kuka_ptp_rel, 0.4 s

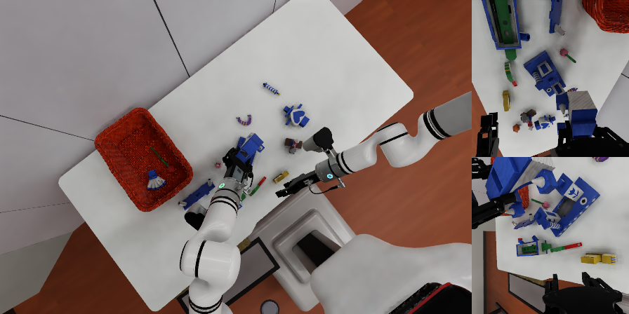R joints 69 75 -12 100 83 11 256, 263 -19 91, 9 67 -74, -2 -74 -67, 47. L joints -40 -101 -84 -95 -55 82 42, 421 30 184, 35 -51 -79, 94 15 31, 36. Camera 381 80 825, 8 -6 -100, -61 -79 0

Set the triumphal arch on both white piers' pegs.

R: GRIP(47.1)
L: PTP_REL {A1 -2.48, A2 -2.54, A3 -1.40, A4 3.04, A5 3.25, A6 4.46, A7 -14.66}
L: GRIP(0.0)
